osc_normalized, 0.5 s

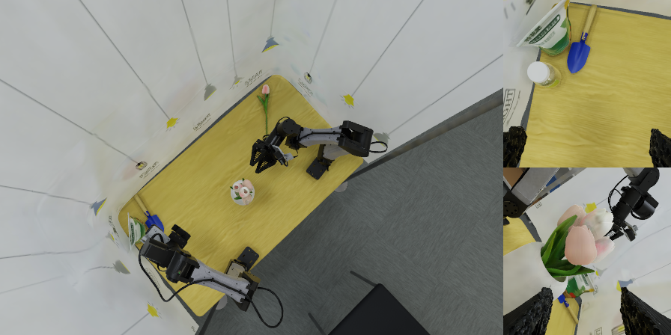R 196 -48 283, -8 99 8, 52 -3 85, 56. L 271 359 319, 45 1 -89, 1 -100 0, 94. Camera 65 137 1533, 11 -14 -98, -78 -62 0

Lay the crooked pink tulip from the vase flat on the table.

[-0.070, 0.186, 0.019, 0.013, -0.040, 0.158, -0.16, 0.000, 0.000, 0.000, 0.000, 0.000, 0.000, -1.00]
